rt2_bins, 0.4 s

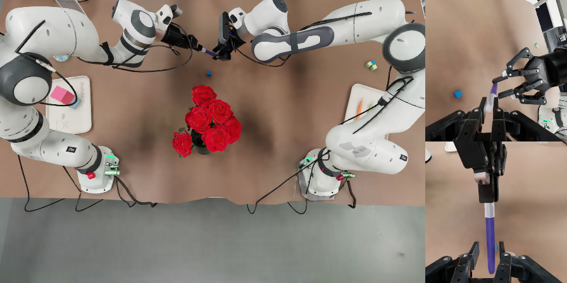R 466 -22 187, -1 61 -80, 100 2 0, 36. L 467 55 230, 4 -76 -65, -34 -62 70, 15. Camera -158 -11 1122, 23 0 -97, 1 -100 0

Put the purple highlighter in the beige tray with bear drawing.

0 128 128 128 128 128 128 161 128 128 128 128 128 128 255
